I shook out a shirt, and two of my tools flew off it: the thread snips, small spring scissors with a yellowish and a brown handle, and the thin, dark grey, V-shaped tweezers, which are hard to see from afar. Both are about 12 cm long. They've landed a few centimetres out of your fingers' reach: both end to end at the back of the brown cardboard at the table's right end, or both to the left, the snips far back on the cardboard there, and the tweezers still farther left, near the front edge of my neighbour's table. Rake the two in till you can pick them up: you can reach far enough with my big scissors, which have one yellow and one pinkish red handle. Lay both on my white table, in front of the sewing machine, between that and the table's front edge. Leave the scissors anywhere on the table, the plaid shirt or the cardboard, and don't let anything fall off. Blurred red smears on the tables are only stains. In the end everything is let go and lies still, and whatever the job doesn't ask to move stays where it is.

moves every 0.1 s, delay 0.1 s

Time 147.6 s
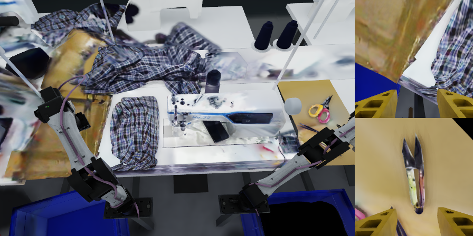C558 R686730359516598511432519429039 L401683356482595527584500554040

hold
R503509501500498500500
R506517502499495499500
R508524503499493499500
R509526503499492499500
R507520502499493499500
R506516501500494499500
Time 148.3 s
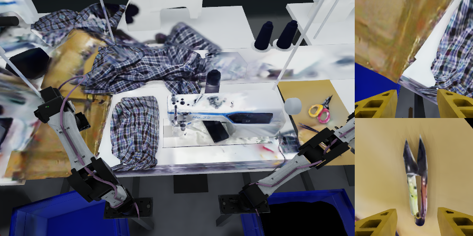C558 R688737359515598510435518426039 L401683356482595527584500554040

R505511501500496498500
R504511501500497498500
R503513501
R502514501
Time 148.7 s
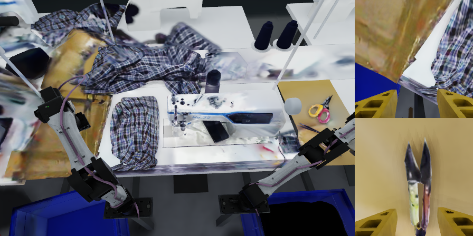C558 R689739360515598511437518425039 L401683356482595527584500554040

R503514501
R501513500
R501513500
R501513500
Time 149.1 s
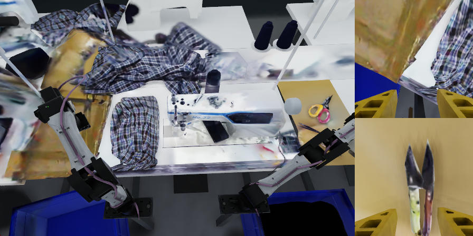C558 R690742360516598511437519425039 L401683356482595527584500554040

R501512500
R501510500
R500508499
R500506499
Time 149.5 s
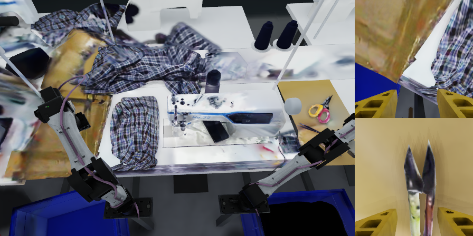C558 R690743360516598511437519425039 L401683356482595527584500554040

R500506499
R499506499
R499505499
R500503499
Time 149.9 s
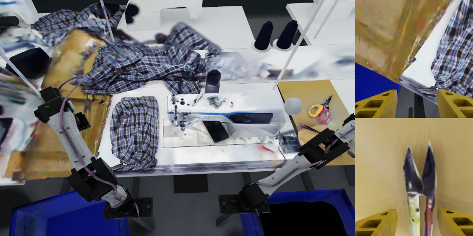C558 R690744360516598511438519424039 L401683356482595527584500554040

hold
hold
hold
R500499500500500500461
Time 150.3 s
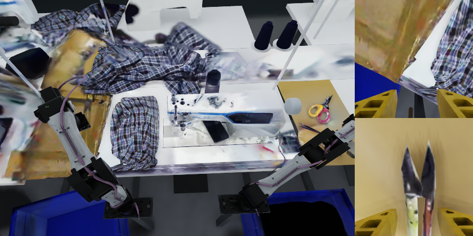C558 R690745360516598511438519423039 L401683356482595527584500554040

R500499500500500500461
R500500499500500500479
R500499500500500500479
R500500500500500500479
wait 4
R499486499
R498472498501500498490
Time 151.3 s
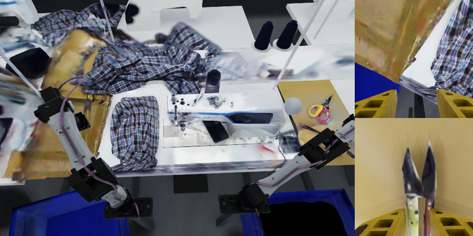C558 R690745360516598511438519423022 L401683356482595527584500554040

R498459498502500497490
R498447498503500495490
R496434498504498493490
R495423499505496491490
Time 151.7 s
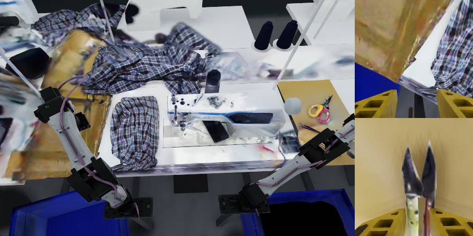C558 R688741359514599510438517423022 L401683356482595527584500554040

R483430496506489492490
R469445492507482494490
R458463489506476497490
R460471492507473496490
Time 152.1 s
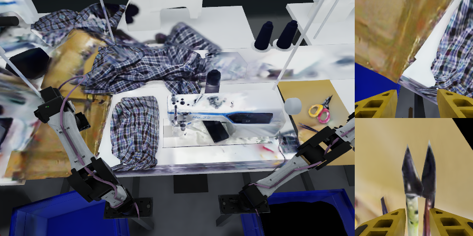C558 R679727355514598515449520416022 L401683356482595527584500554040

R464473496509471495490
R464473498509470494490
R463472499510471494490
R462473499510472494490
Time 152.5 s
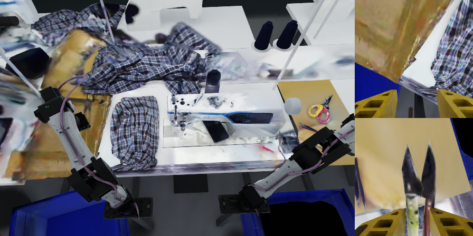C558 R666725351508597521473523407022 L401683356482595527584500554040

R469475501509477495490
R468479502508481495490
R464482502507484495490
R455484501506486496490
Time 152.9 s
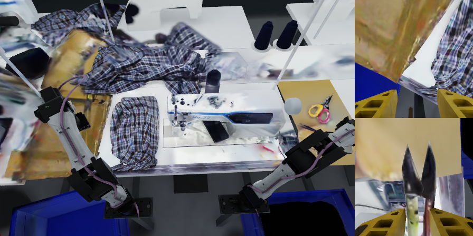C558 R657723349505596526490527404022 L401683356482595527584500554040

R466482504506489496490
R466483509507491495490
R463487510507493496490
R454491507506494497490
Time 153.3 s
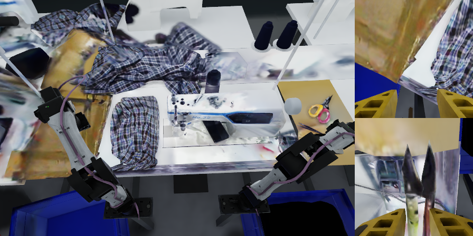C558 R644722347503596528499528404022 L401683356482595527584500554040

R465488508506496497490
R467488509506498497490
R465491509505500497490
R456494508505500498490
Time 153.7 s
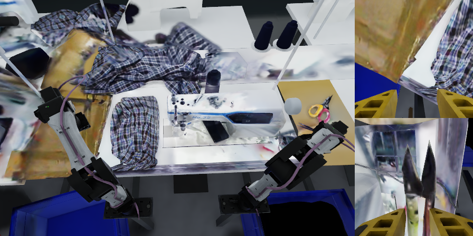C558 R634722347502596529504529404022 L401683356482595527584500554040

R465492507504501498490
R468491506505502497490
R466494505504503497490
R457497504503502498490
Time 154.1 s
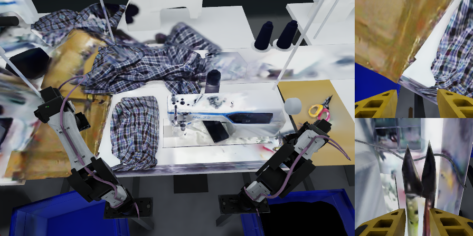C558 R621723348501595530505530405022 L401683356482595527584500554040

R467494504504502498490
R469494504504503498490
R466496503504504498490
R457498503503503499490
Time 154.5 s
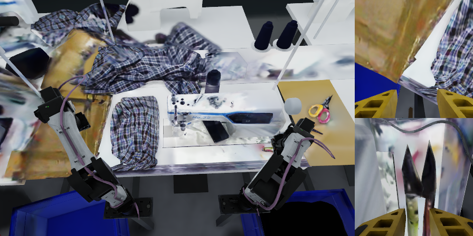C558 R609723349502595530506530405022 L401683356482595527584500554040

R467497503503503499490
R469497502503505499490
R466499501503505499490
R458500501503504499490
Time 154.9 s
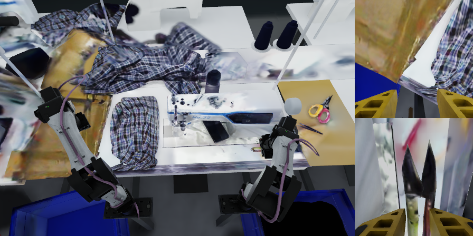C558 R595724349502595530508530405022 L401683356482595527584500554040

R469498501504505499490
R471498501503506499490
R468499501503507499490
R460500501503505499490
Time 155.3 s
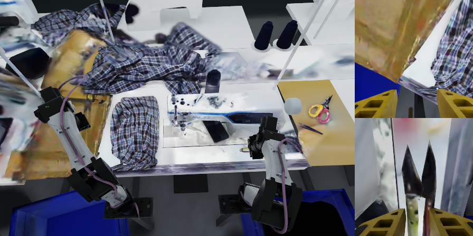C558 R585725349502595530509530405022 L401683356482595527584500554040

R469499501504506500490
R472500501504508500490
R469501501504508500490
R461502501504506499490
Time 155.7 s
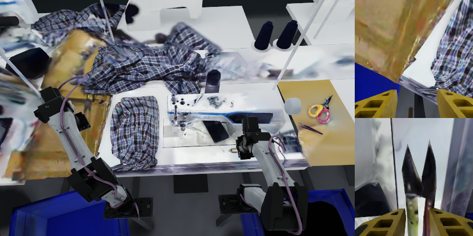C558 R573726349503595530510529405022 L401683356482595527584500554040

R471502501503507500490
R483510502503508500490
R491517503504508500490
R495524502504506500490
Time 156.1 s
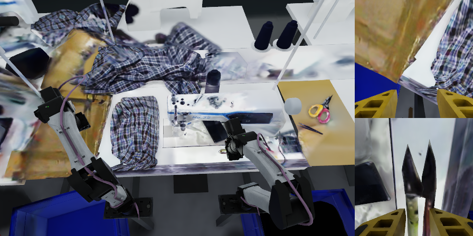C558 R563730349504596529508529405022 L401683356482595527584500554040

R496525503504504500490
R498515506505503500490
R497509508506502500490
R497507508506501501490
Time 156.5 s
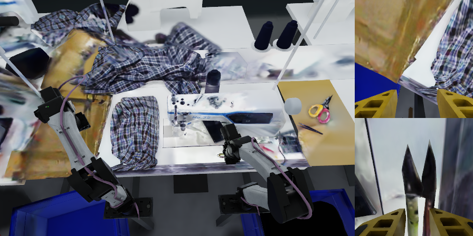C558 R562738348505596529506528404022 L401683356482595527584500554040

R498509505505501501490
R499509503503501500490
R499507503503501500490
R498506504504501500490
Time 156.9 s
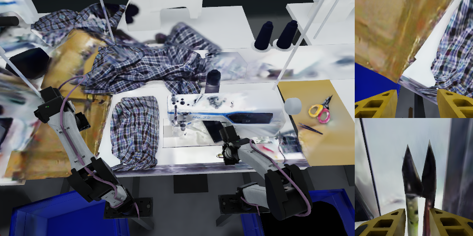C558 R562741349505595529505529405022 L401683356482595527584500554040

R499504503504501500490
R499505502503501500490
R499505502
R499505502
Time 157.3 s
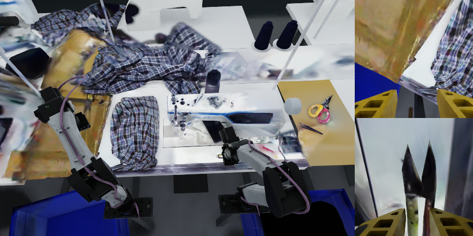C558 R562744349505595530505530405022 L401683356482595527584500554040

R499502501
R499499502
R499498502
R499498501
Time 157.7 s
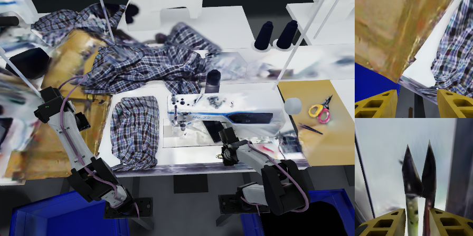C558 R562745349505595530505530405022 L401683356482595527584500554040

hold
hold
hold
R500498501
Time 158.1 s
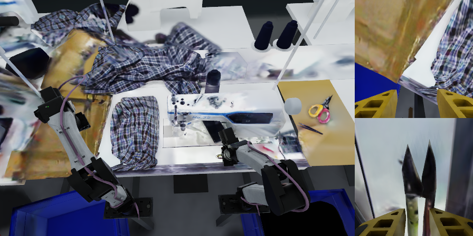C558 R562745349506595531505531405022 L401683356482595527584500554040

R500498501
hold
hold
hold
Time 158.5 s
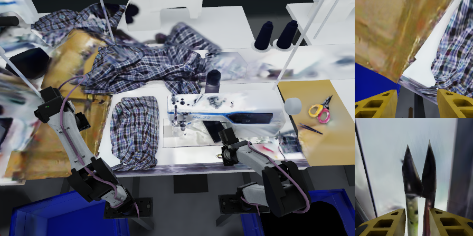C558 R562744350506594532504532405022 L401683356482595527584500554040

hold
R500500500500500500516
R500500500500500500516
R500500500500500500514
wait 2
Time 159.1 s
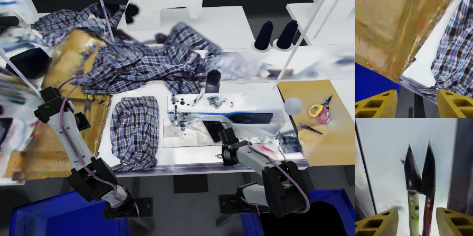C558 R562744350506594532504532405037 L401683356482595527584500554040

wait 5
R500488498
R500476496
R501465495
R503460495
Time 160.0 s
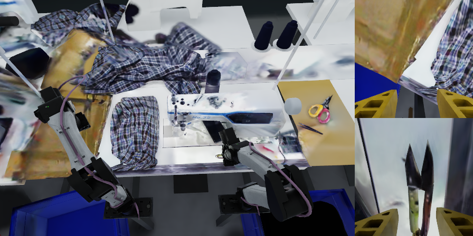C558 R562741349505594534504533406037 L401683356482595527584500554040

R517467492
R532476489495500499500
R540482488494499499500
R539485490495496500500
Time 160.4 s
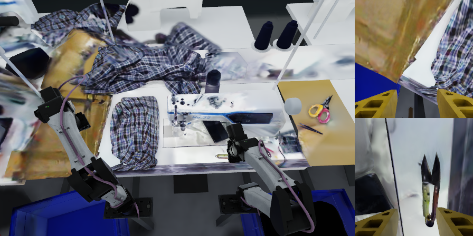C558 R568731349507593536500536407037 L401683356482595527584500554040

R535485493496493501500
R535485496498492501500
R524487499499491501500
R524487500500490502500
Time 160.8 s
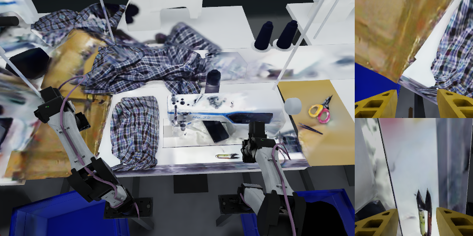C558 R584727346509594532497532405037 L401683356482595527584500554040

R527486501500491502500
R536484501500493502500
R525486503500492502500
R525487504501491502500
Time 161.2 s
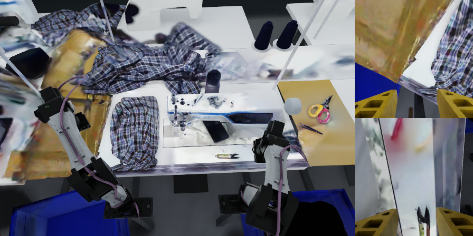C558 R594724345508595531498532405037 L401683356482595527584500554040

R528488505501492502500
R537486506501495502500
R529488507502495502500
R528489510502496502494
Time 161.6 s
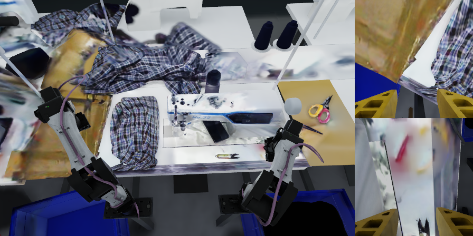C558 R604722345508595530499530405037 L401683356482595527584500554040

R531490512502497502494
R539490515501500502500
R531491513
R530493516502501501500
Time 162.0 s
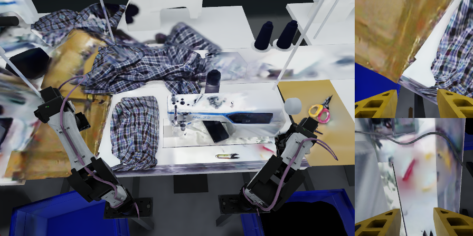C558 R617720348507596528497529404031 L401683356482595527584500554040

R532494519501504501500
R540495523501507501500
R532495519501506501500
R533497519501508500500
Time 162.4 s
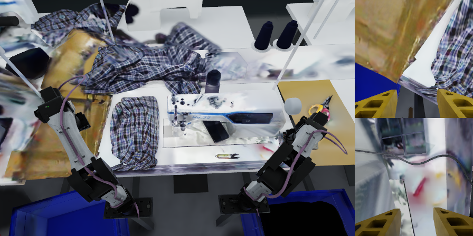C558 R625719353507596527494528404031 L401683356482595527584500554040

R535498521500510500500
R541499525499512500500
R533500519499511501500
R532500518499511501500
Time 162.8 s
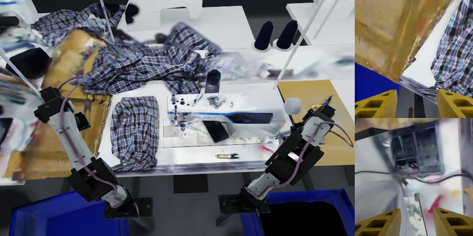C558 R635719360510596526486527405031 L401683356482595527584500554040

R534501518499512501500
R540502523498514501500
R531504516498511502500
R530505515498511502500
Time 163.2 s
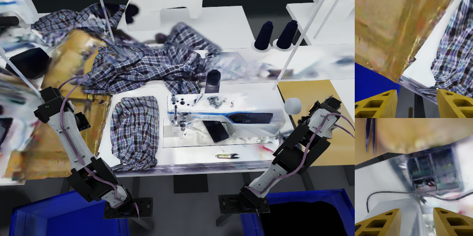C558 R645719367514596524477526406031 L401683356482595527584500554040

R530505515497512503500
R538506520497513502500
R529508514497510503500
R526513512497508503500
